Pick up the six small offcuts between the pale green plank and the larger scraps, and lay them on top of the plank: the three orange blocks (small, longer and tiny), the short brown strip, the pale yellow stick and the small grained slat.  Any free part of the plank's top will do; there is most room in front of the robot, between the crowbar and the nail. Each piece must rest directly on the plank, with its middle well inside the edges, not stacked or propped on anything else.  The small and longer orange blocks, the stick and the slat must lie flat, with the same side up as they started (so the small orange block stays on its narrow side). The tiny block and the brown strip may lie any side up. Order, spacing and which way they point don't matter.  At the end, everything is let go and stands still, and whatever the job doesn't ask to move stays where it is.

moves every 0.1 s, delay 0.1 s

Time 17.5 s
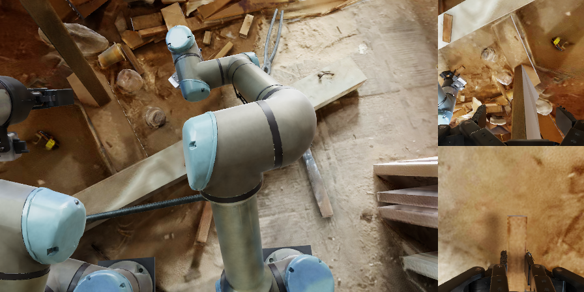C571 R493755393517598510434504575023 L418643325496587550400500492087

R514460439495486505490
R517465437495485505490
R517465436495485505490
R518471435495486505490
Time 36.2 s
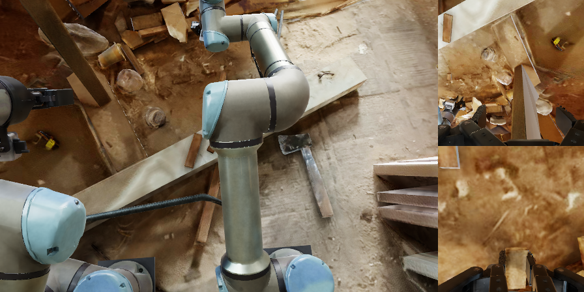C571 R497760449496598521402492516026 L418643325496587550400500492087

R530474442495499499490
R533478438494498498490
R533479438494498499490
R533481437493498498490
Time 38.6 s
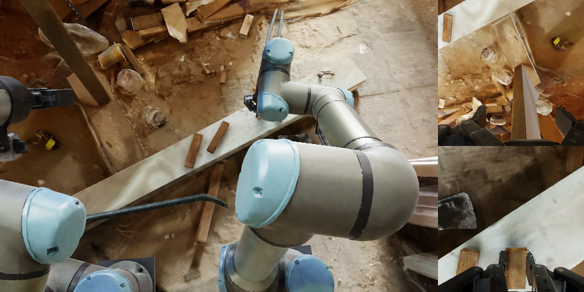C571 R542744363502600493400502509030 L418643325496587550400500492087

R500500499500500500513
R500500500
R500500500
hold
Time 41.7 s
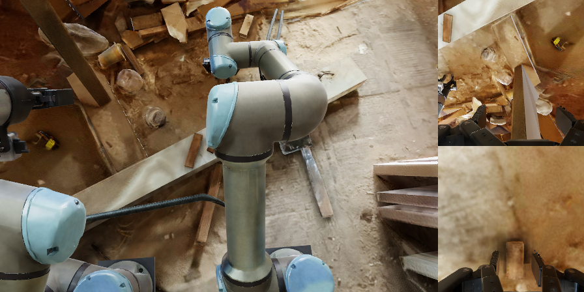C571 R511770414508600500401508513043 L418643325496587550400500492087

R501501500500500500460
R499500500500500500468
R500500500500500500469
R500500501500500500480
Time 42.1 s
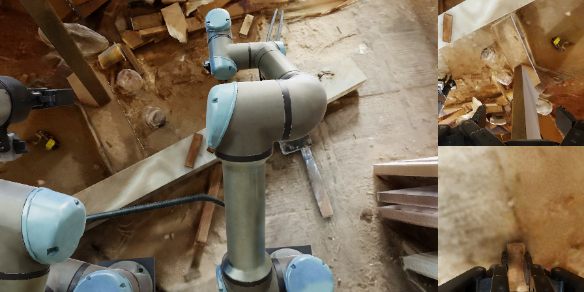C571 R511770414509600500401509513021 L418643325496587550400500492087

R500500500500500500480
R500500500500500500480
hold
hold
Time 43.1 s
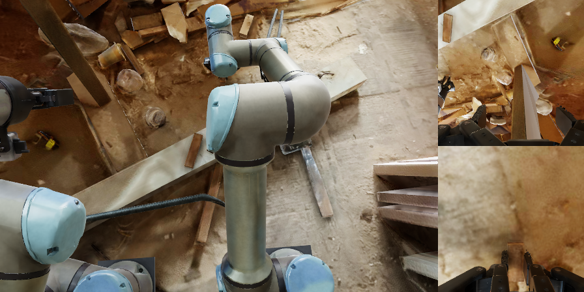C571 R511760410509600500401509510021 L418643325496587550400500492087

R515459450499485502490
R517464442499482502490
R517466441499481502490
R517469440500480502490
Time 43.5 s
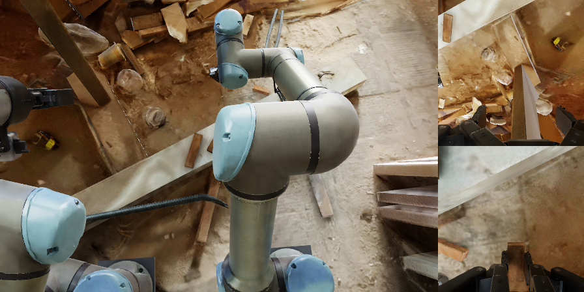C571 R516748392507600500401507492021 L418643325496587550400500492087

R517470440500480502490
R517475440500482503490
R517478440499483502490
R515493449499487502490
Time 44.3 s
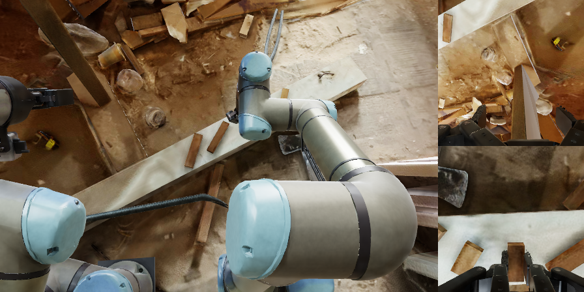C571 R527740356502600501409502458021 L418643325496587550400500492087

R500513499
R500506500
R500503500
hold
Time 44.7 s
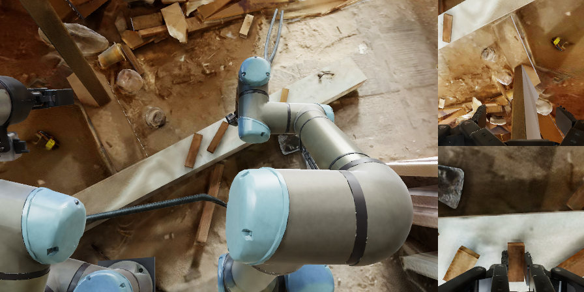C571 R527744356502600501409502458021 L418643325496587550400500492087

hold
R500500500500500500515
R500500500500500500515
R500500500500500500515
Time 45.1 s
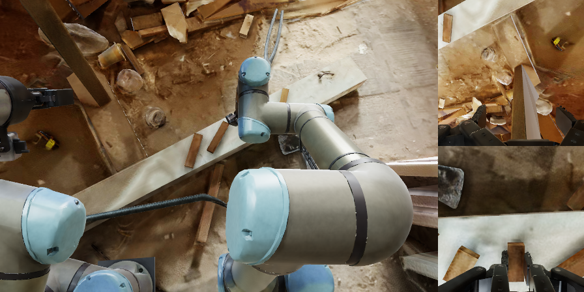C571 R527744356502600501409502458023 L418643325496587550400500492087

R500500500500500500510
hold
hold
R500491501
R500482501
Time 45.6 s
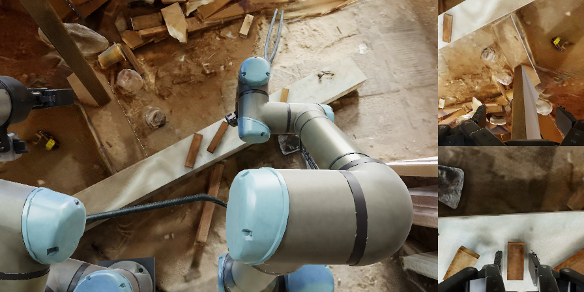C571 R527744356502600500409502458035 L418643325496587550400500492087

R506475518500494499500
R512476534499488497500
R519489552498477495500
R521502557496471493500
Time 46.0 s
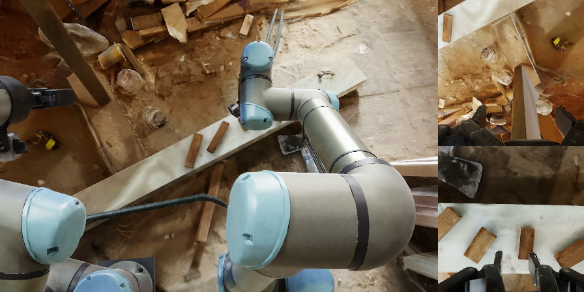C571 R530736366505600500416504446035 L418643325496587550400500492087

R522513559495465492500
R522515556495465492500
R520519552496467493500
R520521552496470493500
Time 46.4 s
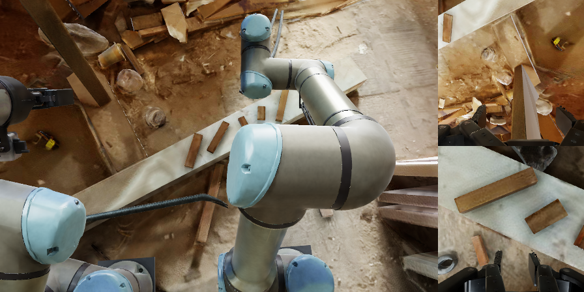C571 R538741387515599498448507415035 L418643325496587550400500492087

R517524541497478495500
R513525530498485496500
R507517513499494499500
R503507507
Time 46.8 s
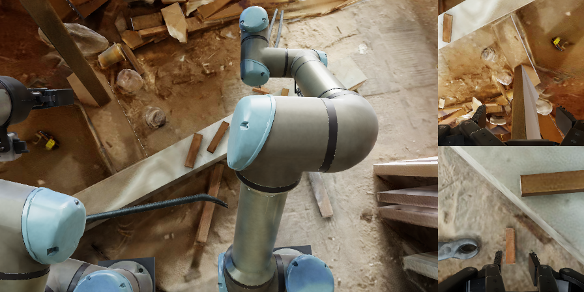C571 R542749398521598499468506406035 L418643325496587550400500492087

hold
hold
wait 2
R502508500
R504516500
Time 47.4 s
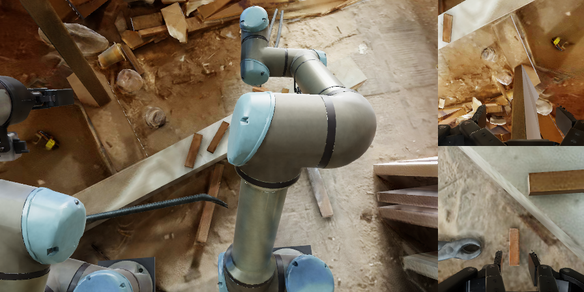C571 R543750399521598499468506405035 L418643325496587550400500492087

R506527499
R507533499
R507531499
R506525499
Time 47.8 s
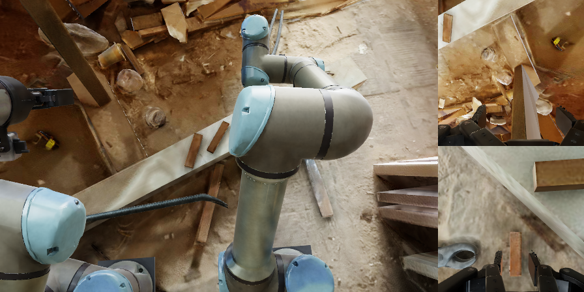C571 R545759399521598500468506405035 L418643325496587550400500492087

R503516499
R502512499
R501506499500500500491
R501503499500500500491
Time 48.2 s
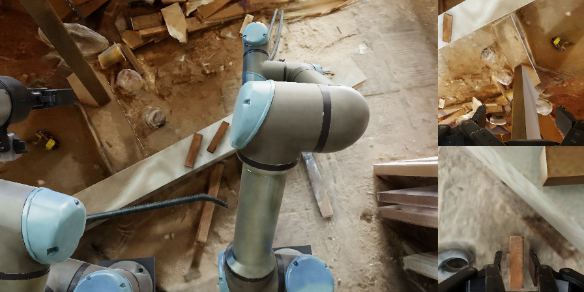C571 R546765399521598500468506405035 L418643325496587550400500492087

R500500499500500500464
R500500499500500500473
R500500499500500500474
R500500499500500500483
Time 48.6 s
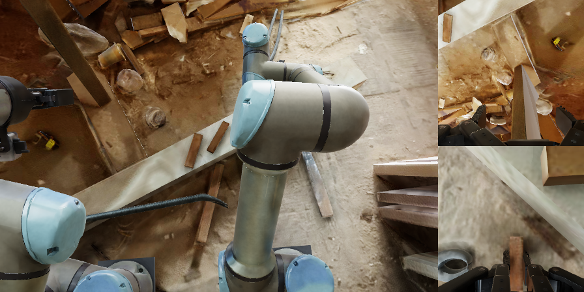C571 R546765399521598500468506405017 L418643325496587550400500492087

R500500499500500500483
R500500499500500500483
R500489500
R500478500
R501455500
R501440501500500502490
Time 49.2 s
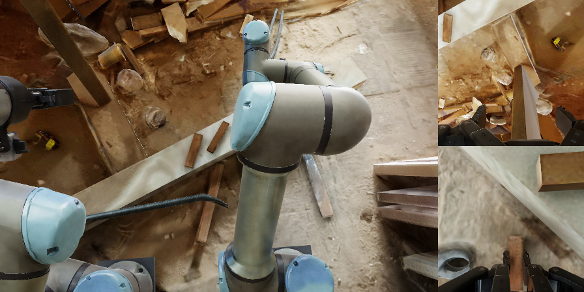C571 R546761398521598499468506405017 L418643325496587550400500492087

R508428498500500503490
R515427495500499504490
R535439487500499504490
R549452481500499504490
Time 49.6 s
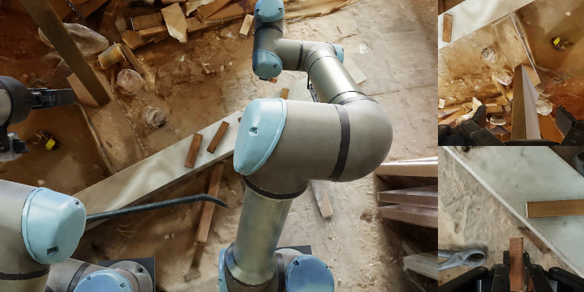C571 R550737397517599498469504405017 L418643325496587550400500492087

R562480474500500504490
R564497472500500503490
R555519477500500503490
R544526482
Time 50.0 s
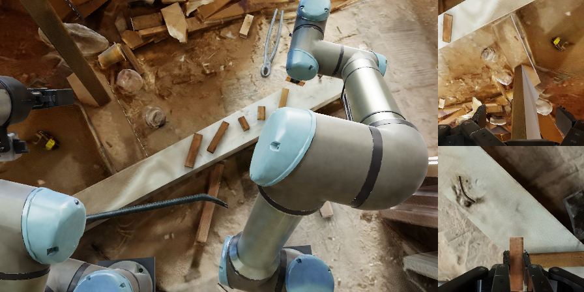C571 R572730388512599498469502405017 L418643325496587550400500492087

R523530490
R512528494
R502521499
R501515500
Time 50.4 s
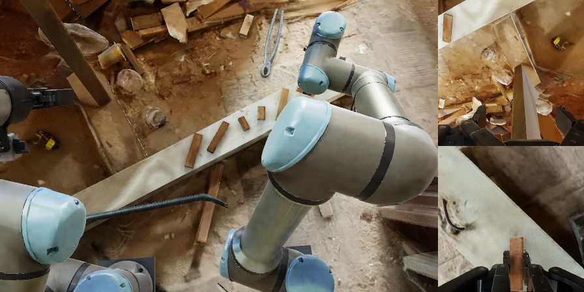C571 R580741384511599498469502405017 L418643325496587550400500492087

R500507500
R500503500
hold
hold
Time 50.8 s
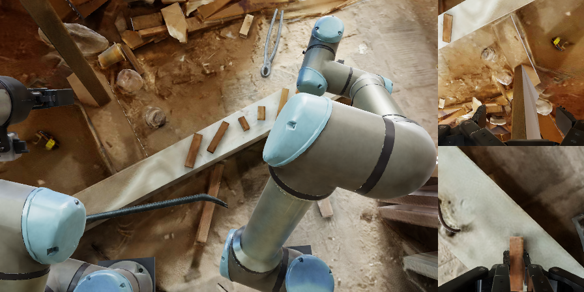C571 R580743385511599498469502405017 L418643325496587550400500492087

R500500500500500501524
R500500500500500501524
R500500499500500500524
R500499500500499500517
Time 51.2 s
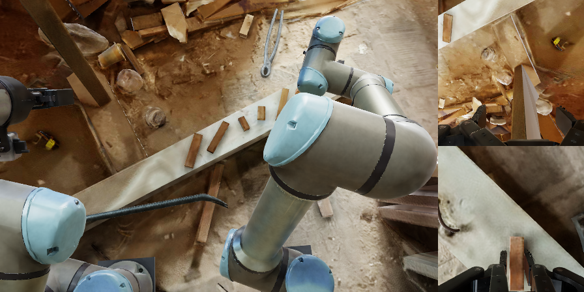C571 R580743384510599498469501405030 L418643325496587550400500492087

R500499500500499500505
hold
hold
hold
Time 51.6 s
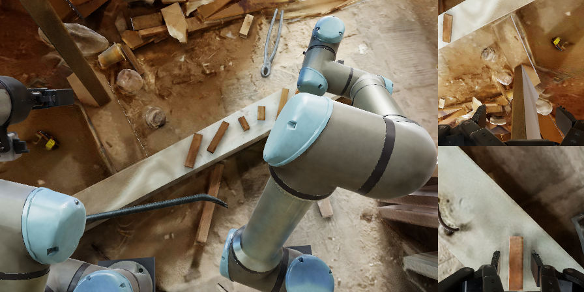C571 R580743384510599498470501405041 L418643325496587550400500492087

R500487501
R499476501
R494453498
R489440496500500502500
R479429490501500504500
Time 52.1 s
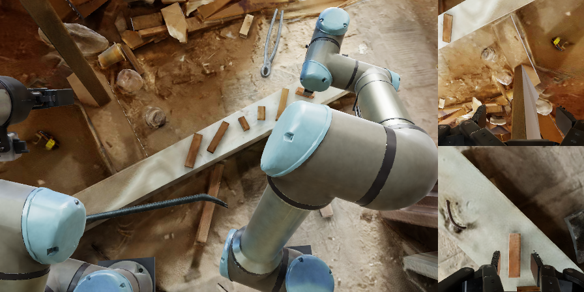C571 R579729383510600498470501405041 L418643325496587550400500492087

R472430487501500506500
R466433482502500506500
R465435482501500505500
R470446483501500504500
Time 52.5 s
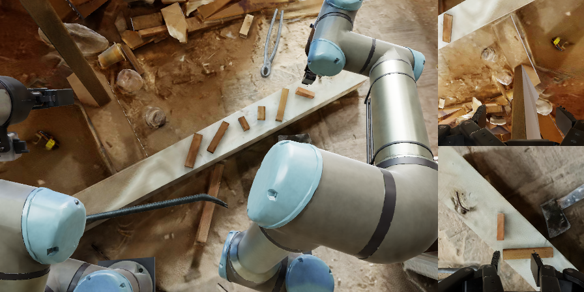C571 R569707379503600499469500405041 L418643325496587550400500492087

R475455487
R486476493
R493490497
hold
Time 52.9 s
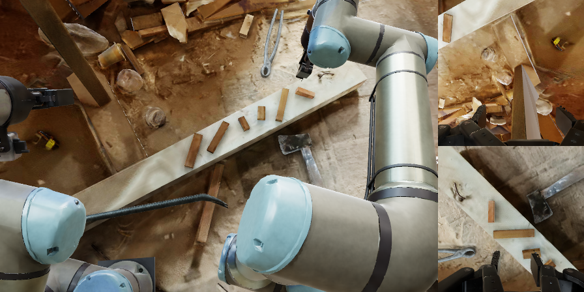C571 R562693374500600500469500405041 L418643325496587550400500492087

hold
hold
hold
hold
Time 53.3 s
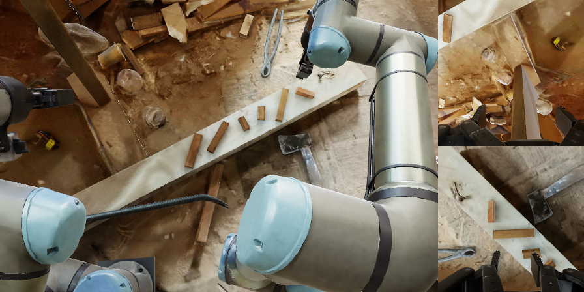C571 R562693374500600500469500405041 L418643325496587550400500492087

hold
hold
hold
hold
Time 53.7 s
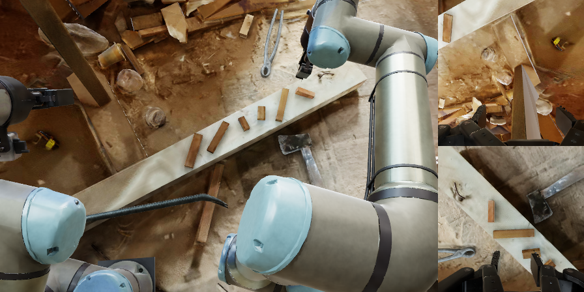C571 R561693374500600500470500405041 L418643325496587550400500492087

hold
hold
hold
hold
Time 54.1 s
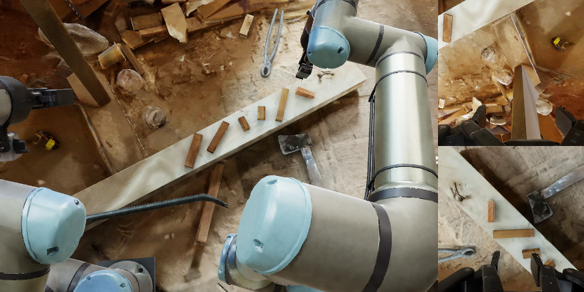C571 R561693374500600500470500405041 L418643325496587550400500492087

done
